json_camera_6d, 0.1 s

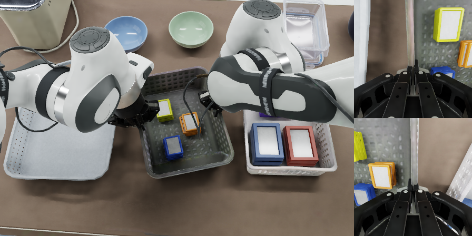R 104 -17 920, -14 51 85, 97 -11 22, 5. L -92 20 899, 16 45 88, 97 -25 -5, 6. Camera 858, -1 -48 -88
{"right": {"position": [0.104, -0.017, 0.920], "rotation": [-0.207, -0.851, 0.483, 0.969, -0.110, 0.221], "gripper": 0.005}, "left": {"position": [-0.092, 0.020, 0.899], "rotation": [-0.193, -0.858, 0.477, 0.968, -0.247, -0.053], "gripper": 0.006}}

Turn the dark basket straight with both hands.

{"right": {"position": [0.110, -0.009, 0.914], "rotation": [-0.112, -0.870, 0.481, 0.983, -0.026, 0.182], "gripper": 0.000}, "left": {"position": [-0.093, 0.011, 0.904], "rotation": [-0.099, -0.874, 0.476, 0.981, -0.165, -0.098], "gripper": 0.000}}
